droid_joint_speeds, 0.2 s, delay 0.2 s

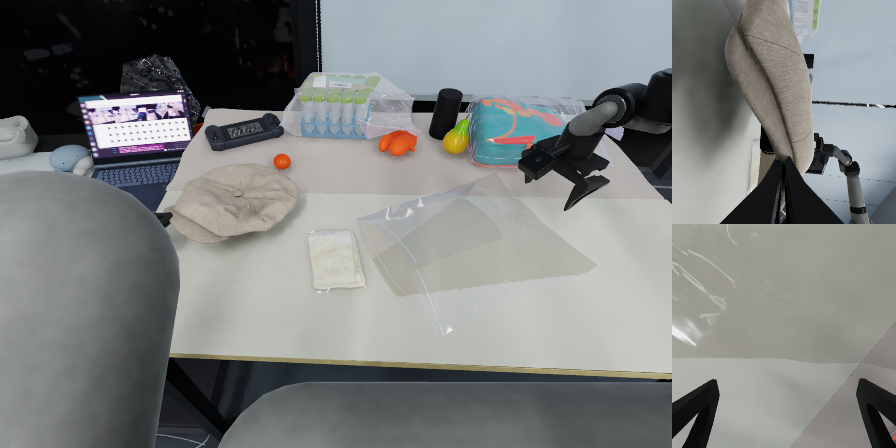R joints -54 50 -43 -65 -21 -25 -81, 563 -358 98, -2 0 -100, 90 43 -1, 89. L joints -24 75 -39 -71 122 51 -54, 490 367 93, 67 -73 -13, 9 -10 99, 2. Torso joints 560. Base. Camera 63 61 519, 70 0 -72, 0 -100 0

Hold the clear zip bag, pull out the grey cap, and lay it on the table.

[-0.02, 0.00, 0.00, 0.00, 0.01, 0.00, 0.00, 0.00, 0.00, 0.00, 0.00, 0.00, 0.00, 0.02, 0.00, 1.00, 0.000, 0.000, 0.000, 0.00]
